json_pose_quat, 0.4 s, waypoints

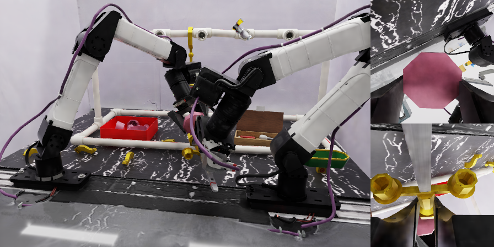R 73 -83 106, 27 44 -86, -36 87 33, 21. L 179 -60 129, -43 -50 -75, 12 -86 50, 74. Camera -589 -155 383, 94 15 -31, 16 -99 0
{"right": {"position": [0.073, -0.083, 0.106], "rotation": [0.175, -0.152, 0.951, 0.203], "gripper": 0.021}, "left": {"position": [0.179, -0.060, 0.129], "rotation": [0.269, 0.936, -0.003, -0.228], "gripper": 0.074}}

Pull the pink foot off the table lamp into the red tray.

{"right": {"position": [0.058, -0.100, 0.085], "rotation": [0.127, -0.175, 0.962, 0.166], "gripper": 0.006}, "left": {"position": [0.200, -0.061, 0.136], "rotation": [0.285, 0.940, -0.003, -0.187], "gripper": 0.060}}
